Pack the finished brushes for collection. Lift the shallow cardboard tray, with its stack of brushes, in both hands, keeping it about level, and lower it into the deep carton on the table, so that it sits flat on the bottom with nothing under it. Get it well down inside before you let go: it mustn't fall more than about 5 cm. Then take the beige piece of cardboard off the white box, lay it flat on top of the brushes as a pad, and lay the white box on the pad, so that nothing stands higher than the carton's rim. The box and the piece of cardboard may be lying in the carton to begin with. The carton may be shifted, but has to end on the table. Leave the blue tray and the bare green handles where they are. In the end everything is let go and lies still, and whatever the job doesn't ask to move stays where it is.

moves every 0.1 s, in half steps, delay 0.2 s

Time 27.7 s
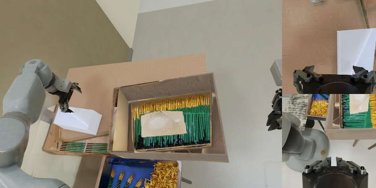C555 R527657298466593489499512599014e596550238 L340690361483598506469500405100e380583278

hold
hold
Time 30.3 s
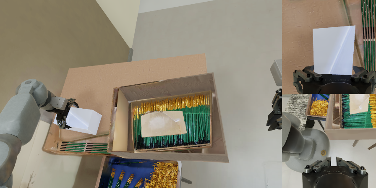C555 R527657298466593489499512599014e596550238 L333699346487599503473500404100e371587266

L500500502500502500487e495508497
L500502502500500498491
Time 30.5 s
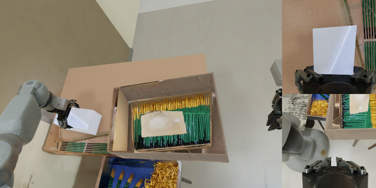C555 R527657298466593489499512599014e596550238 L333700346487599503473499404092e371588267

L500502500500500498492
L500504500500500500492
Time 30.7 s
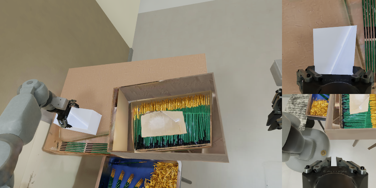C555 R527657298466593489499512599014e596550238 L333700346487599503473499404090e371588266

L500504500500500500492
L500478500
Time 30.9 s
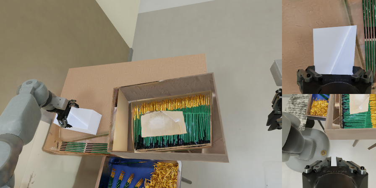C555 R527657298466593489499512599014e596550238 L333700346487599503473500404090e370588266

L500452500
L501404504
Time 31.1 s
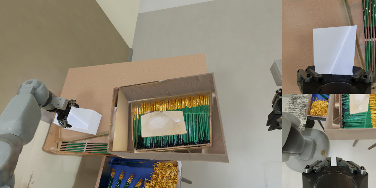C555 R527657298466593489499512599014e596550238 L333699345487599503473499404090e370588266

L501374504502498500490
L501360511
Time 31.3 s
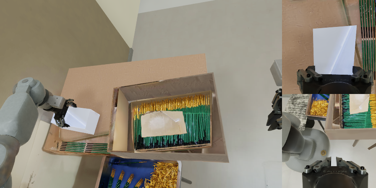C555 R527657298466593489499512599014e596550238 L333691345487599502474498404090e370585263

L500364506
L499386506502498500490
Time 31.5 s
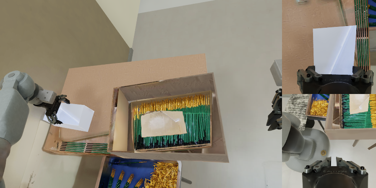C555 R527657298466593489499512599014e596550238 L334677345487599503474499403089e370581261

L499404506
L529440499502498500490
